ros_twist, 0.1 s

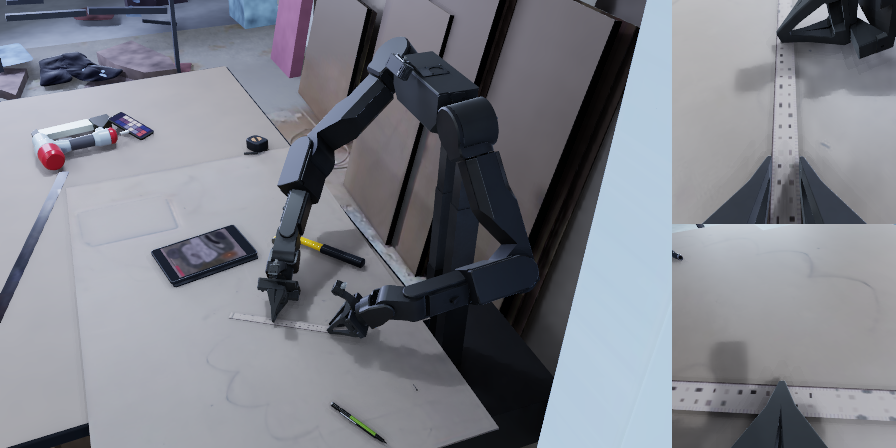R 516 228 20, 43 78 -46, 87 -49 -1, 0. L 389 311 19, 66 -42 -61, -54 -84 0, 21. Camera 832 1541 1220, -28 -77 -56, -94 34 0

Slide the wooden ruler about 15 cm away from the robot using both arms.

right_twist: {linear: {x: 0.036, y: -0.018, z: 0.002}, angular: {x: 0.00, y: 0.00, z: 0.00}}
right_gripper: {position: 0.000}
left_twist: {linear: {x: 0.062, y: 0.019, z: -0.002}, angular: {x: 0.03, y: -0.02, z: -0.33}}
left_gripper: {position: 0.000}
